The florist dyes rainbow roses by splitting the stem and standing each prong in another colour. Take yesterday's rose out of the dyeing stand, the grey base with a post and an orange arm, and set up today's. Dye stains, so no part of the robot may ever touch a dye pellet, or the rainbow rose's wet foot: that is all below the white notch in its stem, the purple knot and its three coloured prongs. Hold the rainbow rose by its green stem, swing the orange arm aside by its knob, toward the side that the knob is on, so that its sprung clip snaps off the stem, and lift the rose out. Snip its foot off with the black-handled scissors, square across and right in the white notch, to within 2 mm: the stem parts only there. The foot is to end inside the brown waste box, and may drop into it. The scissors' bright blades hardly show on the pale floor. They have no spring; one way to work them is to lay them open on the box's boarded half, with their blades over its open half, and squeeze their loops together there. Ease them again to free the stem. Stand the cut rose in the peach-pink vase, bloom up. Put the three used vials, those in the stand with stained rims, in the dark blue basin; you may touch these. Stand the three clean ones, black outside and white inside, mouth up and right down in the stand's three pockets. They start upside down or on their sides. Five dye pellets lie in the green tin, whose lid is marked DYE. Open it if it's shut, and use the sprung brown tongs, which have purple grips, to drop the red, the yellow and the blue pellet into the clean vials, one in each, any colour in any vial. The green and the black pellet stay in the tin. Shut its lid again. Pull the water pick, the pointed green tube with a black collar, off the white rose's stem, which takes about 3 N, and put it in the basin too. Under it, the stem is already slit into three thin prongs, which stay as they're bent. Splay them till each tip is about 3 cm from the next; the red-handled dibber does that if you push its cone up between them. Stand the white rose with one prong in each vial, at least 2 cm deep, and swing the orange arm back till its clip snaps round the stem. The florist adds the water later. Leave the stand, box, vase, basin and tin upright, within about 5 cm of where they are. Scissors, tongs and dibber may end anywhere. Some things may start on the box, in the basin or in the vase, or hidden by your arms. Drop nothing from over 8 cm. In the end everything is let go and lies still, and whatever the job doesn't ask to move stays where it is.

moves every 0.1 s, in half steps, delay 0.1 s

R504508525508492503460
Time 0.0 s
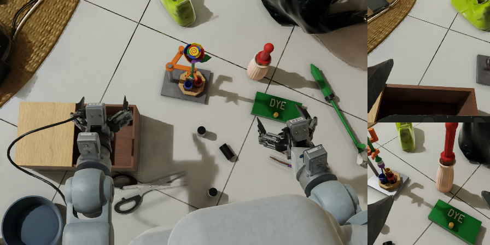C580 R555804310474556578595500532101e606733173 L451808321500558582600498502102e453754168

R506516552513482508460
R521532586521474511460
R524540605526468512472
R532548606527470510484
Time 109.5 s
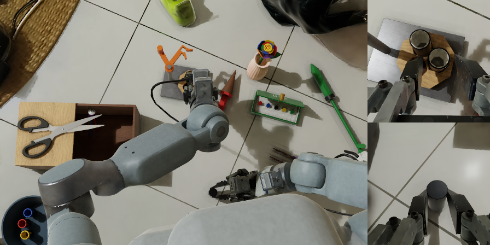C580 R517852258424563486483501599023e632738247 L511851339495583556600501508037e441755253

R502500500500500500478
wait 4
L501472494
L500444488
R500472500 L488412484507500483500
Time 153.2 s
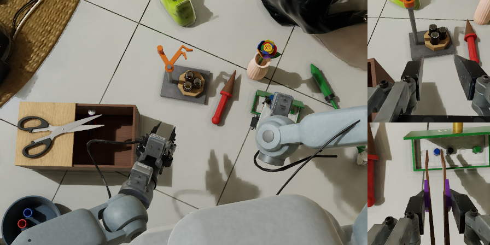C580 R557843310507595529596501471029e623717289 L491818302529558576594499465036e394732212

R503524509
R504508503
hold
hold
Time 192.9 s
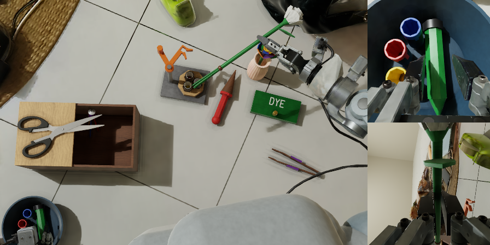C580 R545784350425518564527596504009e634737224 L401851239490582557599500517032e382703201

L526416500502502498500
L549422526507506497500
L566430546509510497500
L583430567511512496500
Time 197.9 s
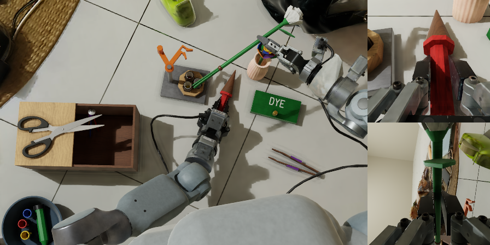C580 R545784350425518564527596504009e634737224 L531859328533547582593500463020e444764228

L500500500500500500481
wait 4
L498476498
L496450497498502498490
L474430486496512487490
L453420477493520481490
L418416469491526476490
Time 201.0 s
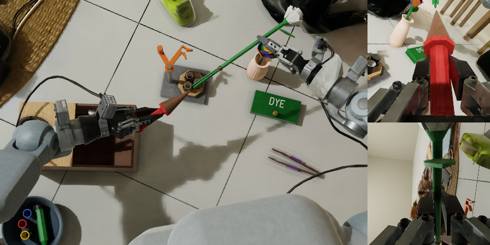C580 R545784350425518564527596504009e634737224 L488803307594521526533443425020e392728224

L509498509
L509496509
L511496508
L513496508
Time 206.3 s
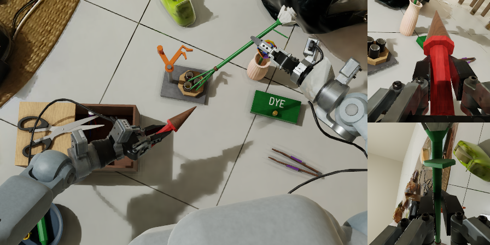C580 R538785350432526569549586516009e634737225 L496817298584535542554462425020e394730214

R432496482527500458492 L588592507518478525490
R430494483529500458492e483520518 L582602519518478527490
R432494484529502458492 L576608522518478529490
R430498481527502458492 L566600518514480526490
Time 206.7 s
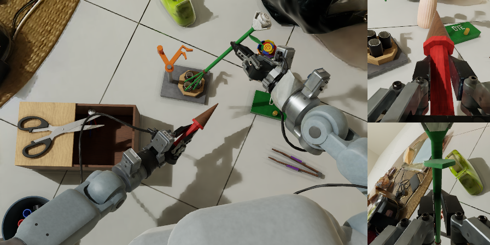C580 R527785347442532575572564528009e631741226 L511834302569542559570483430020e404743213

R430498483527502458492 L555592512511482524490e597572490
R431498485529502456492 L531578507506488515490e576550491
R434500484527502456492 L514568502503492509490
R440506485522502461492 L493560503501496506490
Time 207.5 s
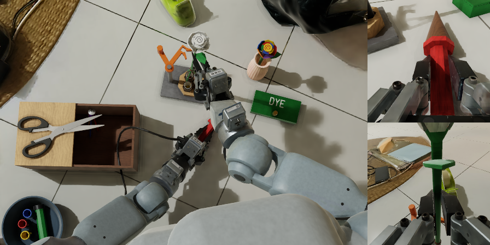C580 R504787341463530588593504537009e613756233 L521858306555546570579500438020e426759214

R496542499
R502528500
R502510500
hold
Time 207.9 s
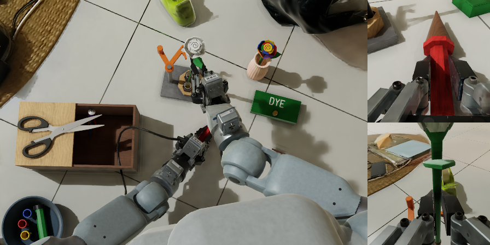C580 R504793341464530589593501537009e611757234 L521858306555546570579500438020e426759214

hold
L500500500500500500519
L500500500500500500519
L500500500500500500516
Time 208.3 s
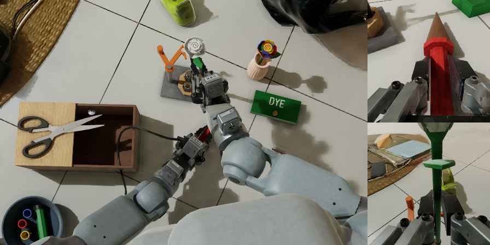C580 R504793341464530589593501537009e611757234 L521858306555546570579500438027e426759214

L500500500500500500505
hold
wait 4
L495474495
L491446491
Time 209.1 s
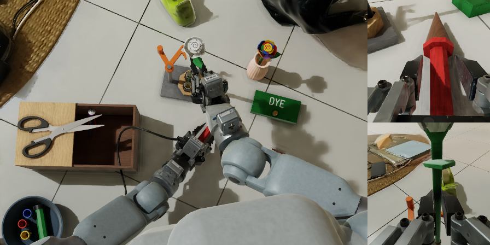C580 R504793341464529589593501537009e611757234 L521857306555546569578500438037e425758214

L473428506
L462422523
L434418551
L421414567
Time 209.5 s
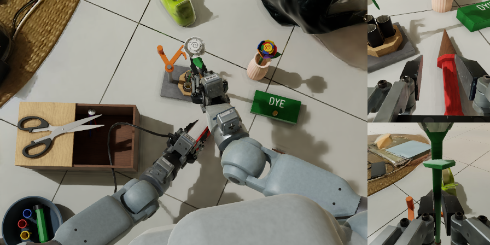C580 R504793341464529589593501537009e611757234 L512843308555547569578499438037e413751212

L416418572
L428426564
L449448543e470472497
L463462533e483482493
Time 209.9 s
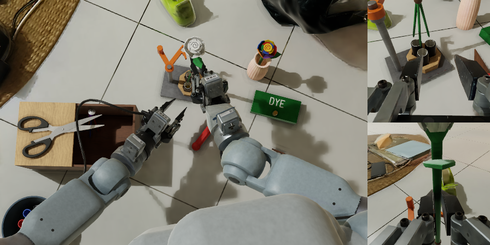C580 R504793341464529589593501537009e611757234 L497829321555546569578500438037e404743214

L482482513
L491494505
hold
hold
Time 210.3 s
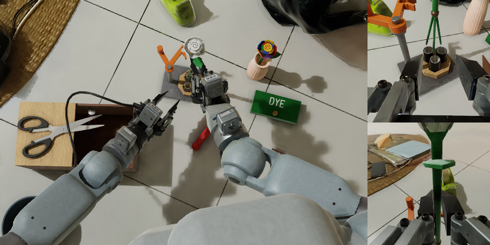C580 R504793341464529589593501537009e611757234 L495827322555546570578499438037e402741213

hold
R500508498
R502518498498500500492
R502526498
R500526500496500501492
R500526502
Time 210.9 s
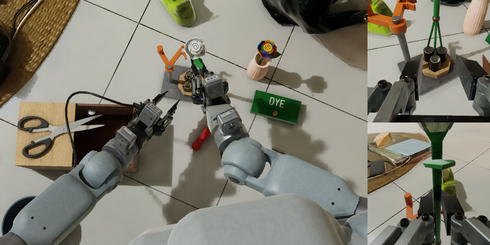C580 R504797341464531588593502537009e610757234 L495827322555546570579500438037e402741213

R499524504
R501526506498500500492
R501524506
R499514504
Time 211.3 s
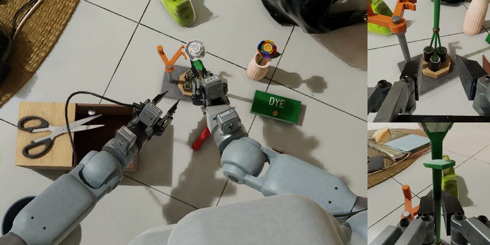C580 R504802342464532588593502537009e609757234 L495827322555546570579500438037e402741213

R500504502
hold
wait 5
L494490515498490502500
L487480530495480503500
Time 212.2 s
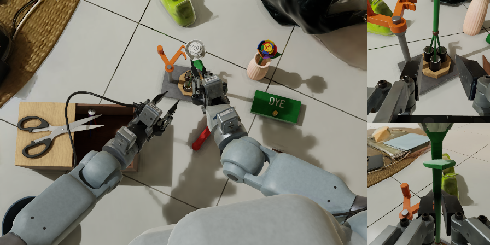C580 R504803342464532588593502537009e609758234 L494827323554547570579500439037e402741213

L484462554494468501500
L478452565494458501500
L479446572495456503500
L482450568493458503500
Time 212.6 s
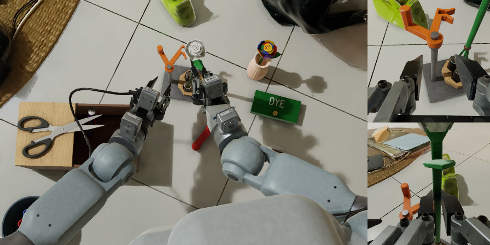C580 R504803342464532588593502537009e609758234 L488821334533553579592500462037e406745213

L490464565496468499500
L494480564498478500500e551538522
L494508554498488502500e545530523
L498520550500494500500
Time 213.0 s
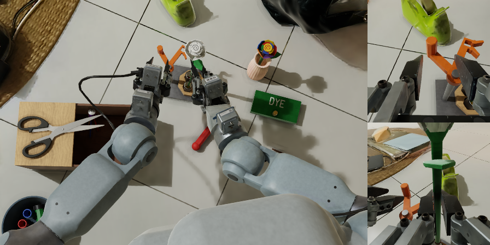C580 R504803342464532588593502537009e609758234 L486816347516556582598499481037e415752217

L498526542
L500522536
L499514520
L501506506
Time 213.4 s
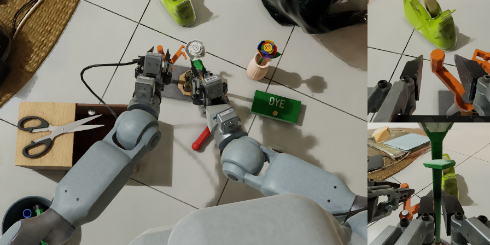C580 R504803342464532588593502537009e609758234 L486820354514556582599499483037e420755222

hold
hold
hold
hold
hold
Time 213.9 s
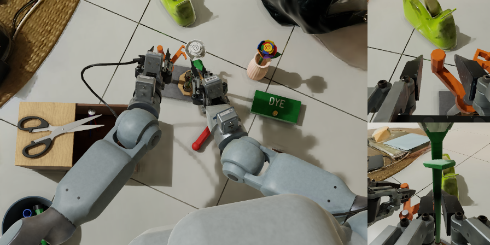C580 R504803342464532588593502537009e609758234 L486820354514556582599499483037e421755223

hold
hold
L500500502500500500477
L498500502500500500477
L500500500500500500484
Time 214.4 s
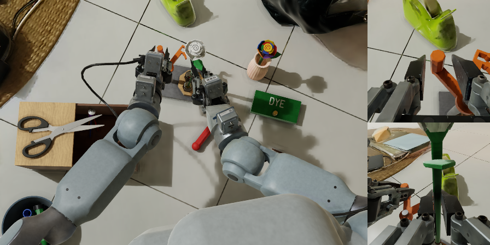C580 R504803342464532588593502537009e609758234 L486820355514556582599499483025e421755223

L500500500500500500495
hold
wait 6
L508500501500508500500
L514500504500516500500
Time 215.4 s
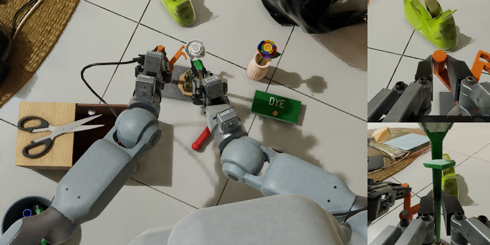C580 R504803342464532588593502537009e609758234 L486820355515556582598499483016e420755223

L517500505500520500500
L517500505500520502500
L518500503500518502500
L518500503500518500500
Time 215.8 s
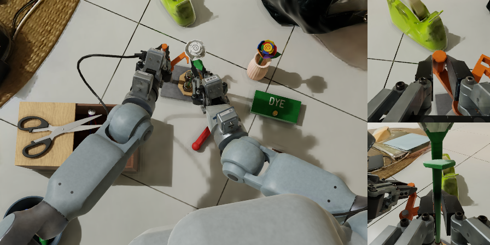C580 R504803342464532588593502537009e609758234 L490820356525556579595500470016e417753226

L516502500500520500500
L512502500500518500500
L512502500500518502500
L514502498500518502500
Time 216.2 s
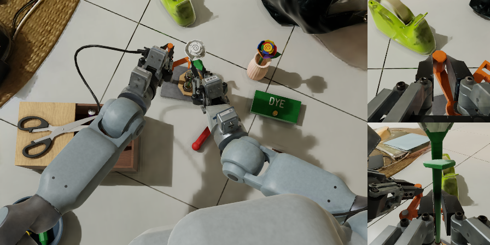C580 R504803342464532588593502537009e609758234 L494820356536556575590499457015e414750229

L512502498500516500500
L512502498500516500500
L513502496500516500500
L511502496500516500500
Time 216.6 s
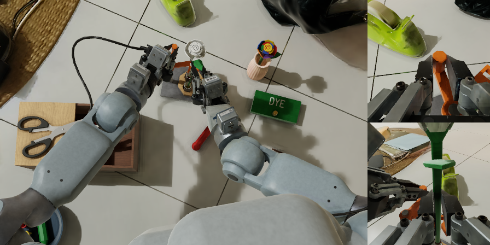C580 R504803342464532588593502537009e609758234 L497820355545556570584499446016e412748232

L511502496500514500500
L511502494500514502500
L515502492500516500500
L516502488500516500500
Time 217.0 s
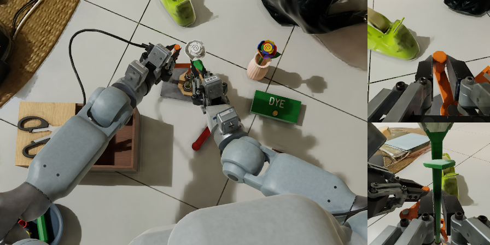C580 R504803342464532588593502537009e609758234 L499820354552556565578500438016e410746235

L516502488500516500500
L516502488498516500500
L507502493498508500500
L505502495e505504497
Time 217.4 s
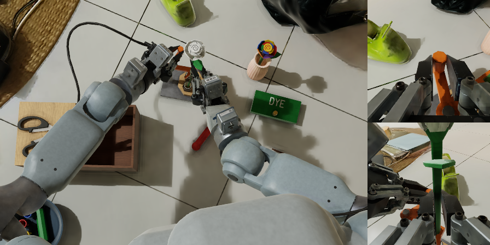C580 R504803342464532588593502537009e609758234 L501820353558556560572500430016e409744237

L505502495
L505502495
L505502495
L505502495
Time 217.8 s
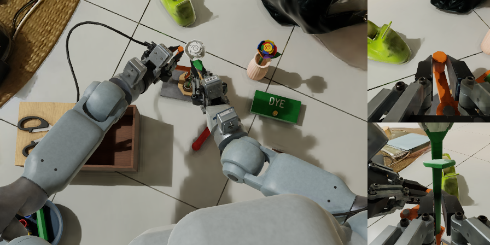C580 R504803342464532588593502537009e609758234 L501820353558556560572500430016e410744237

L505502495
L505502495
R500500500498500500525 L505502495500502500520
R500500500498500500525 L505502495500502500520
R498500498500500502520 L502502498500500500514
R497502495500500502506 L497498504
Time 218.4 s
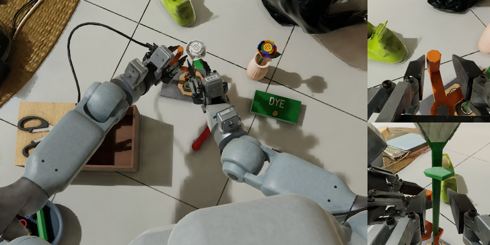C580 R504802343464532588593502537029e609758234 L502821352559556558571499429033e410745237

R497506495 L495498503
R497506495 L495498503
R499506496 L495498503
R497504495 L495498505
R497504495 L481486491
R497504493 L467474477
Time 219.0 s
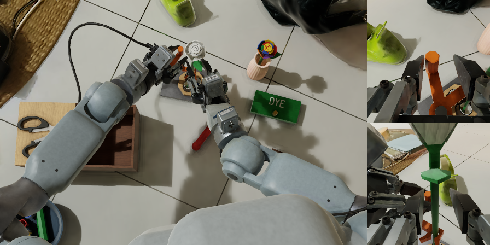C580 R504802343464532588593503537033e609758234 L502820350559556558571499429035e408743235

R497504493 L460464455
R497504495 L466456442
R507496471 L472452431
R516486448 L475450427
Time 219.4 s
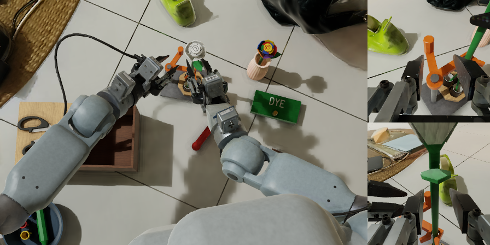C580 R505802342465531588593503536033e610757233 L495813341558556559571500430035e401738228

R528482437 L482460443
R533478440 L490472460
R557478458 L494482485
R577476473 L494492499
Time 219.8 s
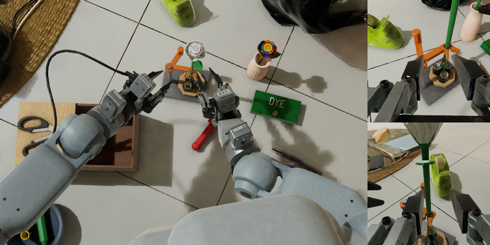C580 R512798332465532588593502537033e618752228 L491807330559556558571499429035e394731219

R569480484e568442504 L497496506
R547486487e551454510 L495498505
R518494491 L495498505
R503500492 L495498503
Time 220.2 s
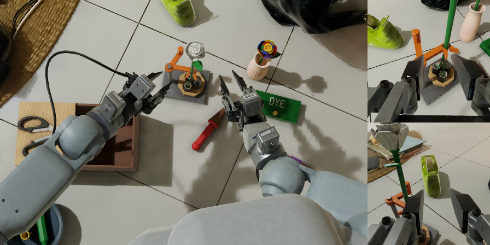C580 R525794330465531588593502536033e630742228 L491807330559556558571499429035e394731219

R497504493 L495498503
R497504493 L495498505
R499504494 L495498505
R499506494 L495498505
R497506493 L495498505
R497504493 L495498505
R497506493 L495498505
R497506493 L497498504
R497506493
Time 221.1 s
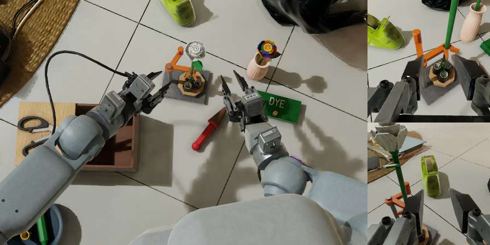C580 R525794330465531588593502537033e631742228 L491806330559556559571500430035e394731219

R497506493
R497506493
R499504496
R498502498
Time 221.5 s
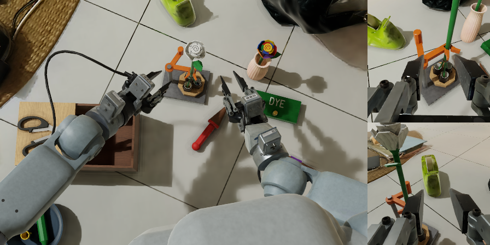C580 R525794330464532588593503537033e631742228 L491806330559556559571500430035e394731219

hold
hold
hold
hold
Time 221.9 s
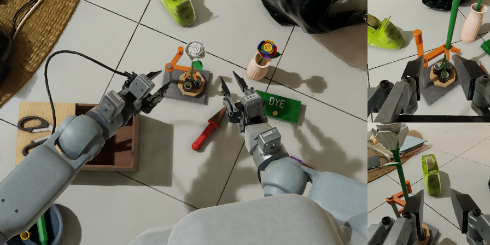C580 R525794329464532588593503537033e631742228 L491806330559556559571500430035e394731219

hold
hold
hold
hold
